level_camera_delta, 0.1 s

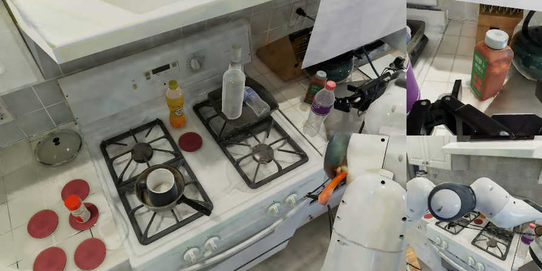R 510 823 844, -46 38 80, 85 -8 52, 86. Camera 959, 0 79 61, 100 0 0

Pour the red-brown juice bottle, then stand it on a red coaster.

R501513514499502505500
